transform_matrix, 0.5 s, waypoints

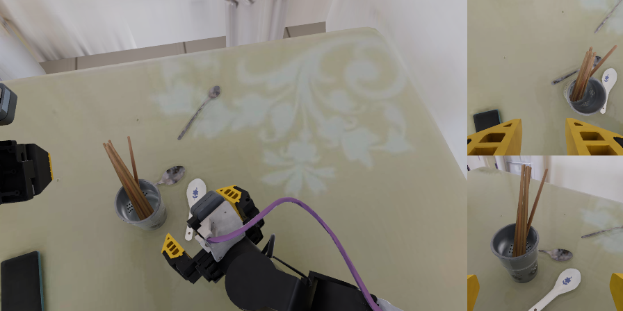R 218 63 197, 73 58 -35, 62 -78 -1, 92. L 277 274 303, 45 -1 -89, 1 -100 2, 28. Camera 97 19 698, 40 -4 -92, -9 -100 0
right matrix: 0.275 0.620 0.735 0.218 0.211 -0.784 0.583 0.063 0.938 -0.006 -0.347 0.197; gripper: 0.092
left matrix: 0.891 0.014 0.453 0.277 0.021 -1.000 -0.011 0.274 0.453 0.020 -0.891 0.303; gripper: 0.028

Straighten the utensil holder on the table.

right matrix: 0.278 0.624 0.730 0.218 0.230 -0.782 0.580 0.064 0.933 0.007 -0.360 0.193; gripper: 0.093
left matrix: 0.892 0.014 0.452 0.277 0.021 -1.000 -0.010 0.275 0.452 0.019 -0.892 0.303
